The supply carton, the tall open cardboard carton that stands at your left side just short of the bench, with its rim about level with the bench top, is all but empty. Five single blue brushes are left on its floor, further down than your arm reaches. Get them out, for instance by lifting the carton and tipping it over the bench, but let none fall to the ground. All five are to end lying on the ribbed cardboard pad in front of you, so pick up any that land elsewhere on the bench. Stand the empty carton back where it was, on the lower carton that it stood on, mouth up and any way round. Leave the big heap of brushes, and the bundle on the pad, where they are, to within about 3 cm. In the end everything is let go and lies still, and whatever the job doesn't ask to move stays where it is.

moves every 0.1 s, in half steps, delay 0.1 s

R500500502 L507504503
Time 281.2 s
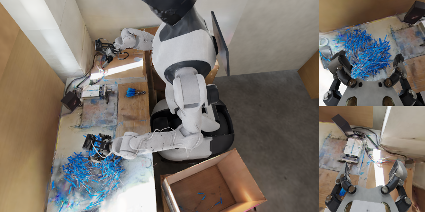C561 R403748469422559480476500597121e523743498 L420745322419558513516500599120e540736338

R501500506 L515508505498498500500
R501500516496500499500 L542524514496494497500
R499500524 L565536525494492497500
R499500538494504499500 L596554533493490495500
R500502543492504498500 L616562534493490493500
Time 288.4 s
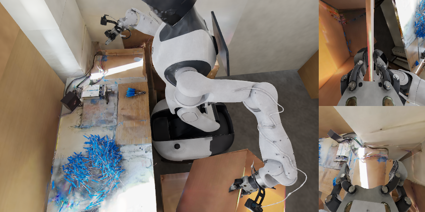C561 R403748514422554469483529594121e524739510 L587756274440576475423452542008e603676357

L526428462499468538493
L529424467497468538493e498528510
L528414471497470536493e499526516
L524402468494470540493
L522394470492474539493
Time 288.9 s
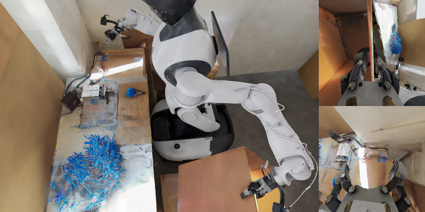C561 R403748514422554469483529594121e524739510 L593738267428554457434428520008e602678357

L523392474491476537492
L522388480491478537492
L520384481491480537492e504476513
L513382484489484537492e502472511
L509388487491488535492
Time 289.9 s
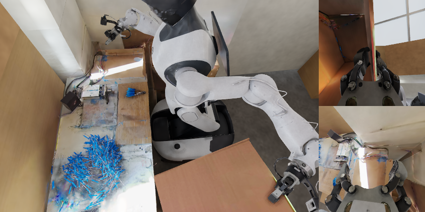C561 R403748514422554469483529594121e524739510 L596691261423504437481403516010e603674364

L492472498495500507491e502480500
L496486497
L498490498
L501488496
L501486496
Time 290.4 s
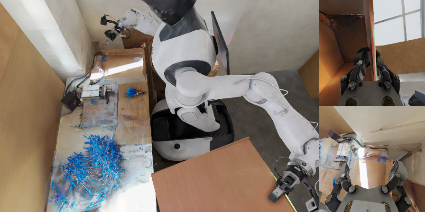C561 R403748514422554469483529594121e524739510 L595688261422501437484403518010e603672365

L501486496
L501488496
L501488496
L501488496
L501488496
L499488496
L498492498
L498492498
L498494498
L500494498
L500494498
L500494500
L498492500
L498492498
L498494498
L500494498
L500494498
L494488501497502504491
L487484502497502506491
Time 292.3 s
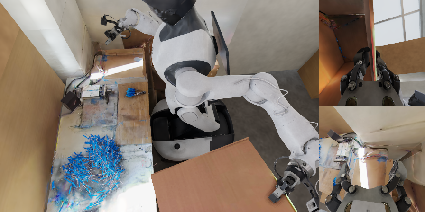C561 R403748514422554469483529594121e524739510 L595687261422500437485403519010e603672365

L466470506498508512491
L451458511497512516491
L419458519493522515491
L399468528493526513491
L383478537494532509491
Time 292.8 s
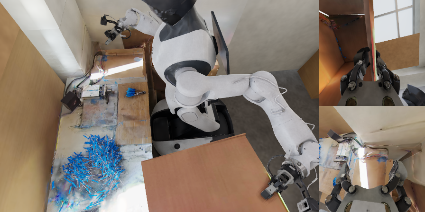C561 R403748514422554469483529594121e524739510 L582680264416491446497403522010e603672367

L382480541493532507491
L385482547491532502491
L386486554491532502491
L389486558491534502491
L391486561491534502491e498520500
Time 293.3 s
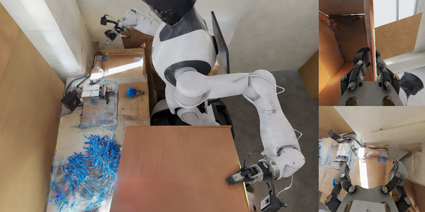C561 R403748514422554469483529594121e524739510 L554677275405485472507404527010e602672368

L394486565489534502491e498524498
L397484570489534504491
L402484575489534506491
L405486580489534506491
L409490584488534508491
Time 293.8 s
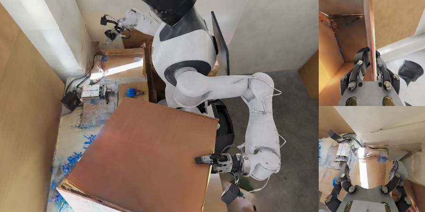C561 R403748514422554469483529594121e524739510 L529674292402482502517407532010e602676367

L410496587488534508491
L412502587490534510491e496540479
L412504587490532512491e493546472
L414508587493530517491
L416514590496528522491
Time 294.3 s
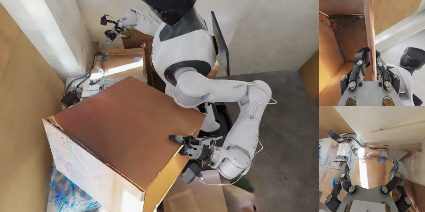C561 R403748514422554469483529594121e524739510 L507675313408478531533412535010e601684362

L417518592498530522491
L417514592500530522491
L419514592502530523491
L421512593504528523491
L425510596506530523491
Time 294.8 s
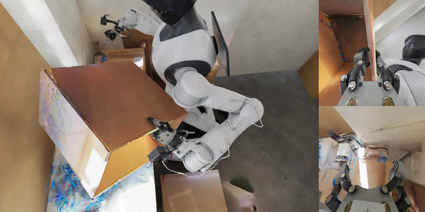C561 R403748514422554469483529594121e524739510 L487682335422466553553420527010e595699351

L428508598506530523491
L430508601508532522491e414604469
L431510597512532521491e402604481
L433510593517530519491
L436512592517530516491
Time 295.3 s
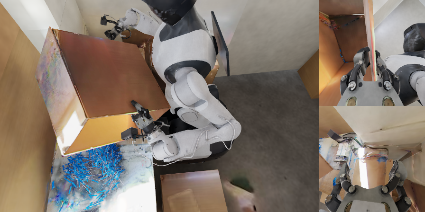C561 R403748514422554469483529594121e524739510 L469687359444452568569428506010e577720342

L443516573520528510491
L453518556525524509491e413554520
L466516526523516506491e437540529
L478510506524510505491
L489502494516504501491
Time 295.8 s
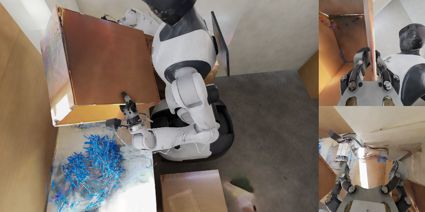C561 R403748514422554469483529594121e524739510 L457694372461438568572434480010e559733343

L494500499510504500491
L498496502
L500492502
L502492502
L502492502
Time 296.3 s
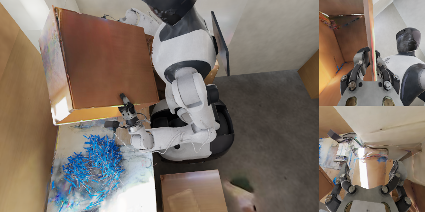C561 R403748514422554469483529594121e524739510 L456695372462434565571434475010e556734343

L502490502
L502492500
L502492500
L502492500
L500490500
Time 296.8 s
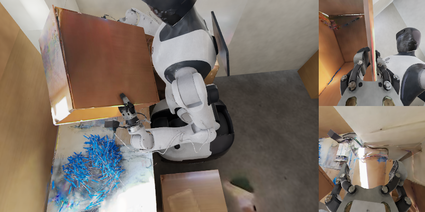C561 R403748514422554469483529594121e524739510 L456695372462434565571434475010e556734343

L500490500
L502492502
L502494502
L502494502
L500494500
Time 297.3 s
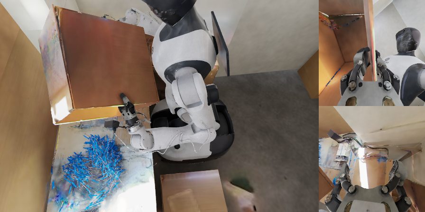C561 R403748514422554469483529594121e524739510 L456695372462434565572435475010e556734343

L500494500
L500494500
L500494500
L500494500
L502494500
L502496502
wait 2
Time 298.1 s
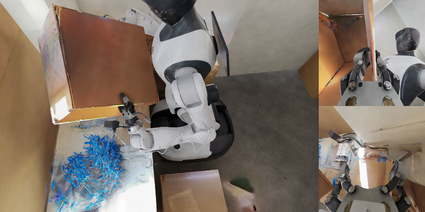C561 R403748514422554469483529594121e524739510 L456694372463433564572435475010e556734343

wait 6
L498502491502500500491
L497506483504500501491
L495510464510502500491
L491514451515504499491
L490516447517502497491
L491518451515502499491
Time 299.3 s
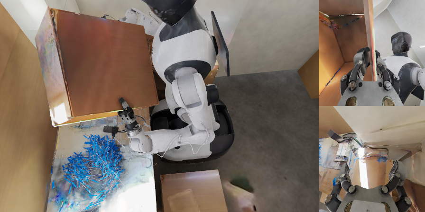C561 R403748514422554469483529594121e524739510 L455695365464428559572438468010e554734342

L493516462511502498491
L493514470509500498491
L494510480
L495508485504500499491
L496506487
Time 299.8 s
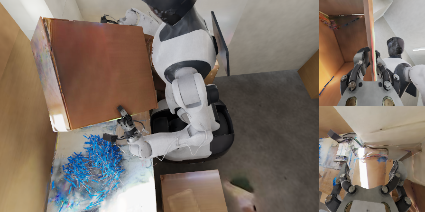C561 R403748514422554469483529594121e524739510 L454699357463423553571440462010e552735341

L494506487504502499491
L493502495
L494498501504502499491
L493494507
L492492509
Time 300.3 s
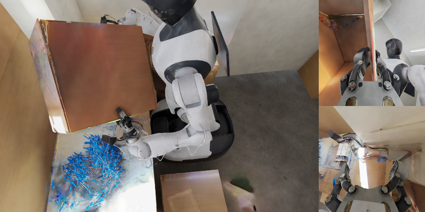C561 R403748514422554469483529594121e524739510 L453699356463422550570441460010e551735341

L494490511502502498491
L494492511
L492476521504504499491
L488462528
L490450533506504501491
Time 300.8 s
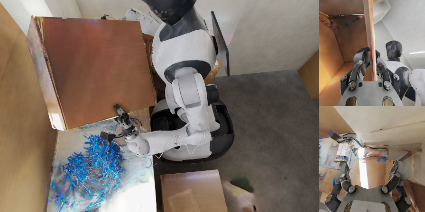C561 R403748514422554469483529594121e524739510 L450695359462421548568441457010e550736342

L490450533506502501491
L492452531506502501491
L492456529504504501491
L496470522
L499480514502502500491e495504517
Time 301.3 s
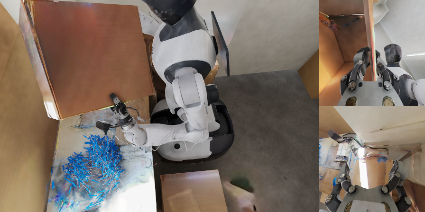C561 R403748514422554469483529594121e524739510 L447684366462419545567443453010e549737345

L499492506e497504514
L500496502
hold
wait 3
L503500493497498504491
L507498485497496506491
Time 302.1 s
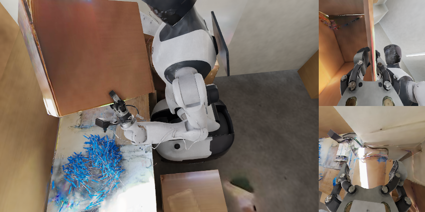C561 R403748514422554469483529594121e524739510 L447682368463419545567443453010e548737347

L514498458495492515491
L522496437493488525491
L534492407493480525491
L548488387494474521491e511494486
L562486376498470510491e540488493
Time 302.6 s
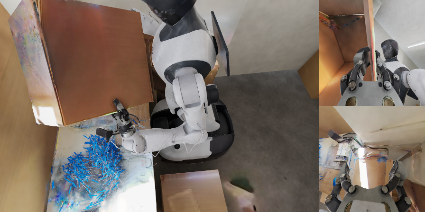C561 R403748514422554469483529594121e524739510 L454680353473415545581454463010e548736343

L571486375502470502491
L581484377503470494491
L585486384502470488491
L587492386505470483491
L589494387508470481491e577462525
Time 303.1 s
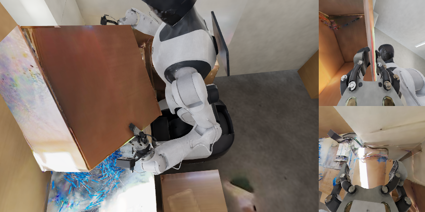C561 R403748514422554469483529594121e524739510 L473676323461415535587454484010e563731343

L594498390508468477491e575458533
L598500392509468475491
L601502397509468473491
L604506402511468474491
L611508407511468474491
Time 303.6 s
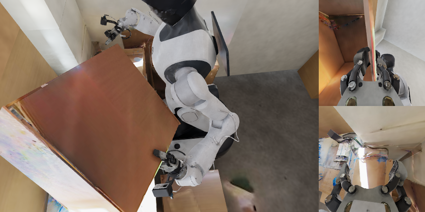C561 R403748514422554469483529594121e524739510 L497676297439423515578438502010e581719350

L617510412512468472491
L621508421513468472491
L626508426513468472491
L632506436516470470491
L635506444516472470491
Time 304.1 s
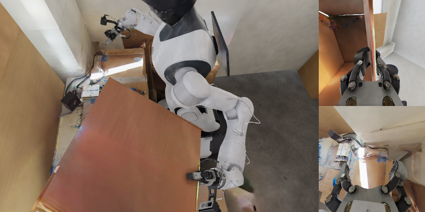C561 R403748514422554469483529594121e524739510 L526678277422439487560421512010e593705359

L637506453516470470491
L638504457516470470491e534408525
L643504464518472471491e529406520
L640508470519472467491
L639514476517472465491
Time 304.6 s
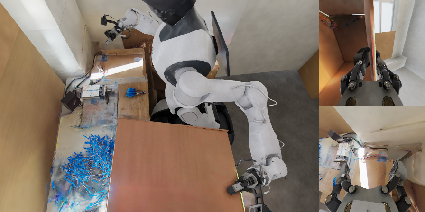C561 R403748514422554469483529594121e524739510 L560681267416464460535407510010e601686366

L641512478515470464491
L634520481514472460491
L630526482512474458491
L599558482507484451491
L570588483504492448491
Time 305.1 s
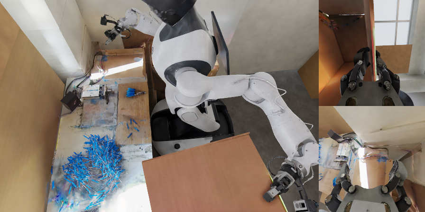C561 R403748514422554469483529594121e524739510 L591688262421499438499400503010e603673366

L529610487504504448491
L505614493504512450491
L485618495503520452491
L478618498503522454491
L472614499502524456491
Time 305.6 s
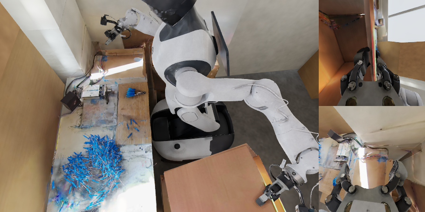C561 R403748514422554469483529594121e524739510 L595718260425536445455411504010e603672357

L467612502502528456491
L464606505500532455491e496526479
L464602509498534455491e496536489
L460586509493534460491
L459576514491536462492
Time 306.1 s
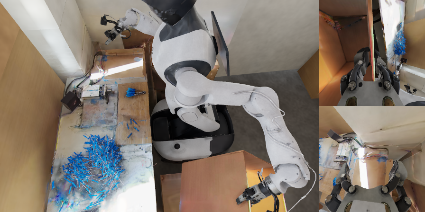C561 R403748514422554469483529594121e524739510 L587747263434566465426436520008e602676352

L463566523493536464492e498526512
L470556529494534466493e498534520
L478532520492524476493
L481518513491518484493
L494510509494512489493
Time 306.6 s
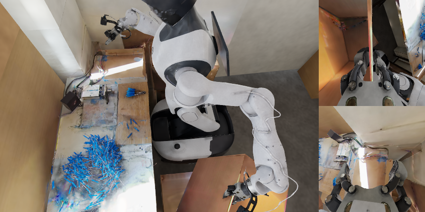C561 R403748514422554469483529594121e524739510 L579762269446581478421460546008e602681354

L501506506499506494493
L504502501e497512504
L507500497e497512504
L507498493
L509496494
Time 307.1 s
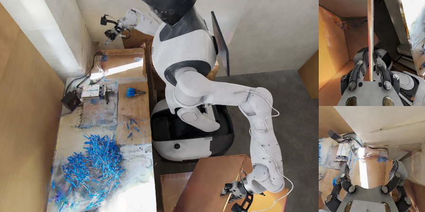C561 R403748514422554469483529594121e524739510 L577763271447582479422463550008e601683356

L511498496
L511498496
L511498496
L511498496
L509498496
L505498497
hold
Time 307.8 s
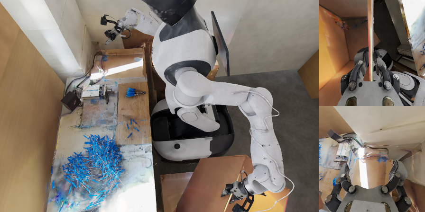C561 R403748514422554469483529594121e524739510 L578763270448583479421463549008e601683356

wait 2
L499504504499504496493
L497506507497508495493
L486514518495520493493
L480524529494530489493
L474530538494534489493
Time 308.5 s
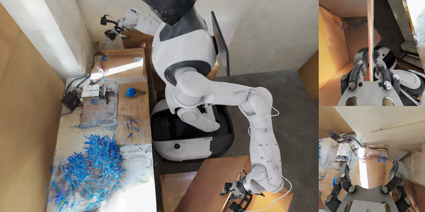C561 R403748514422554469483529594121e524739510 L578765272451585481425470558008e601684357

L474530540494536491493
L478530543493538493493
L479532545493538495493
L483532546493538497493
L485530546494538499493e510452488
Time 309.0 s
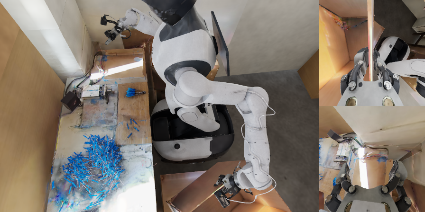C561 R403748514422554469483529594121e524739510 L574773282455589492447480582008e601687360

L488530551496540497493
L499532559497542493493
L503538560499538496493
L496538552498536500493
L493552549498524500493
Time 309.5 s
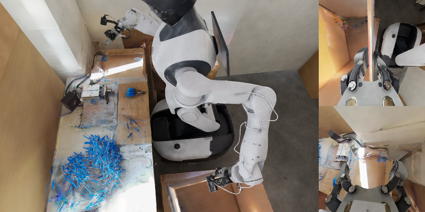C561 R403748514422554469483529594121e524739510 L572781294455589503479486597008e602678356

L495562548496512499493
L489558557496504501493e500502510
L486550564496502501493e501490516
L491542568496504499493
L492538564
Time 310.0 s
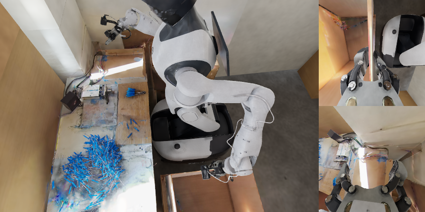C561 R403748514422554469483529594121e524739510 L570793306457590502488492599008e602679359

L493530549498500500493
L494526542
L494516529
L496510520
L497506514
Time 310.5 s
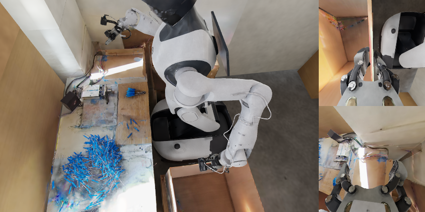C561 R403748514422554469483529594121e524739510 L569799314457590500489494599008e602681364

L498506512
L498504510
L498504510
L498504510
L498504510
L498504510
L498504508
L499502504
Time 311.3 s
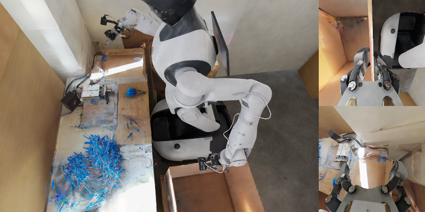C561 R403748514422554469483529594121e524739510 L569799315457590501489494599008e602681365

hold
hold
L500502502500502500534
L500502502500502500534
L502502500498500500528
L502500498498500500509
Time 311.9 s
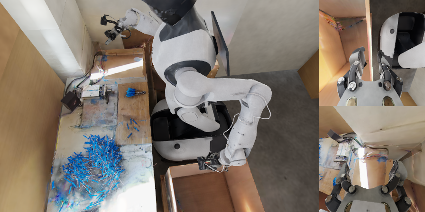C561 R403748514422554469483529594121e524739510 L568799316457590501489494599036e602681365

hold
hold
hold
hold
L499492496500500500513
L495484495500500500513
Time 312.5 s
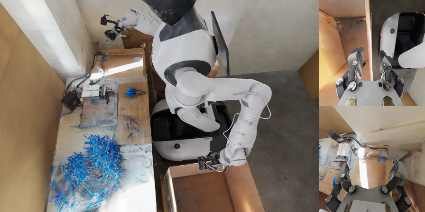C561 R403748514422554469483529594121e524739510 L569799316457590501489494599043e602680365

L489460492500500500509
L485440491
L482426488
L480422488
L480426488
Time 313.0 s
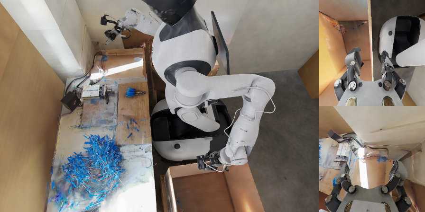C561 R403748514422554469483529594121e524739510 L565787314456590501489493599053e602673367

L484432489e497472528
L489452492e497490526
L492470490
L497488495
L500496498
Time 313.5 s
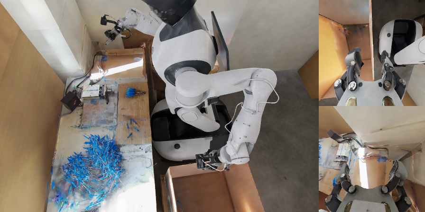C561 R403748514422554469483529594121e524739510 L561775312456590501489494599053e602668371

hold
hold
hold
hold
hold
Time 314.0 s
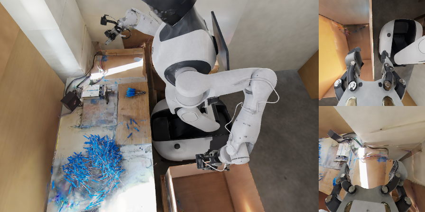C561 R403748514422554469483529594121e524739510 L562775312456590501489494599053e602668371

hold
hold
hold
hold
hold
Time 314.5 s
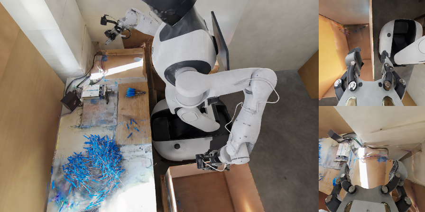C561 R403748514422554469483529594121e524739510 L562775312456590501489494599053e602668371

hold
hold
hold
hold
hold
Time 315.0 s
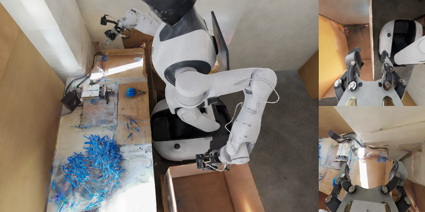C561 R403748514422554469483529594121e524739510 L562775312456590501489494599053e602668371

done
